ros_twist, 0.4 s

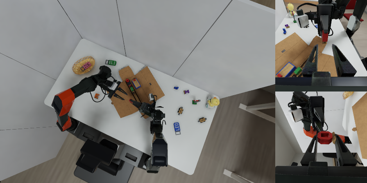R 323 -46 205, 9 100 3, -9 4 -100, 35. L 331 6 217, -12 -95 -28, -99 10 9, 30. Camera 224 -130 1103, 19 8 -98, 41 -91 0

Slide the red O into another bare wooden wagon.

right_twist: {linear: {x: -0.001, y: 0.000, z: 0.001}, angular: {x: 0.00, y: -0.01, z: 0.01}}
right_gripper: {position: 0.024}
left_twist: {linear: {x: -0.010, y: -0.057, z: -0.013}, angular: {x: -0.01, y: -0.08, z: 0.04}}
left_gripper: {position: 0.030}
